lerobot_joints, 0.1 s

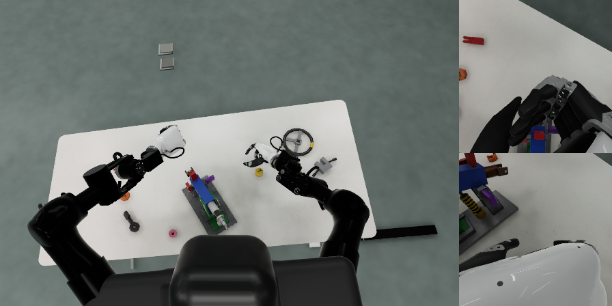R joints 60 -22 2 62 -42 -4 -14, 509 -107 88, 8 84 -54, 95 -22 -20, 43, tips -36 114 223, -29 172 204, -40 120 159, -60 125 150, -80 130 142. L joints -103 35 28 -85 115 -5 -2, 518 161 228, 27 11 -96, 52 -85 5, 43, tips 36 115 225, 30 174 207, 41 123 159, 61 128 151, 82 135 145. Camera 22 -29 1224, 41 -1 -91, -6 -100 -2
{"right_j1.pos": 60.1, "right_j2.pos": -21.9, "right_j3.pos": 2.3, "right_j4.pos": 61.5, "right_j5.pos": -41.8, "right_j6.pos": -4.0, "right_j7.pos": -13.7, "right_grip.pos": 45, "right_thumb_x.pos": -36.1, "right_thumb_y.pos": 113.7, "right_thumb_z.pos": 223.3, "right_index_x.pos": -29.1, "right_index_y.pos": 172.4, "right_index_z.pos": 204.0, "right_middle_x.pos": -39.6, "right_middle_y.pos": 119.9, "right_middle_z.pos": 158.6, "right_ring_x.pos": -60.0, "right_ring_y.pos": 125.0, "right_ring_z.pos": 150.0, "right_little_x.pos": -80.1, "right_little_y.pos": 129.9, "right_little_z.pos": 142.2, "left_j1.pos": -103.3, "left_j2.pos": 35.4, "left_j3.pos": 28.3, "left_j4.pos": -84.6, "left_j5.pos": 114.8, "left_j6.pos": -4.5, "left_j7.pos": -2.2, "left_grip.pos": 46, "left_thumb_x.pos": 36.1, "left_thumb_y.pos": 115.2, "left_thumb_z.pos": 224.8, "left_index_x.pos": 30.3, "left_index_y.pos": 174.0, "left_index_z.pos": 207.1, "left_middle_x.pos": 41.0, "left_middle_y.pos": 122.7, "left_middle_z.pos": 159.2, "left_ring_x.pos": 61.3, "left_ring_y.pos": 127.8, "left_ring_z.pos": 151.1, "left_little_x.pos": 81.7, "left_little_y.pos": 134.6, "left_little_z.pos": 144.6}

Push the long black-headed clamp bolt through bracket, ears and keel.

{"right_j1.pos": 56.4, "right_j2.pos": -30.5, "right_j3.pos": -1.2, "right_j4.pos": 65.0, "right_j5.pos": -46.6, "right_j6.pos": -11.0, "right_j7.pos": -20.1, "right_grip.pos": 51, "right_thumb_x.pos": -36.1, "right_thumb_y.pos": 114.1, "right_thumb_z.pos": 223.2, "right_index_x.pos": -29.2, "right_index_y.pos": 172.1, "right_index_z.pos": 204.0, "right_middle_x.pos": -39.5, "right_middle_y.pos": 119.9, "right_middle_z.pos": 158.5, "right_ring_x.pos": -60.0, "right_ring_y.pos": 125.0, "right_ring_z.pos": 150.0, "right_little_x.pos": -80.1, "right_little_y.pos": 129.9, "right_little_z.pos": 142.0, "left_j1.pos": -103.3, "left_j2.pos": 35.4, "left_j3.pos": 28.3, "left_j4.pos": -84.6, "left_j5.pos": 114.8, "left_j6.pos": -4.5, "left_j7.pos": -2.2, "left_grip.pos": 50, "left_thumb_x.pos": 36.1, "left_thumb_y.pos": 115.5, "left_thumb_z.pos": 224.7, "left_index_x.pos": 30.4, "left_index_y.pos": 173.4, "left_index_z.pos": 207.2, "left_middle_x.pos": 41.0, "left_middle_y.pos": 122.7, "left_middle_z.pos": 159.2, "left_ring_x.pos": 61.3, "left_ring_y.pos": 127.8, "left_ring_z.pos": 151.0, "left_little_x.pos": 81.7, "left_little_y.pos": 134.6, "left_little_z.pos": 144.6}
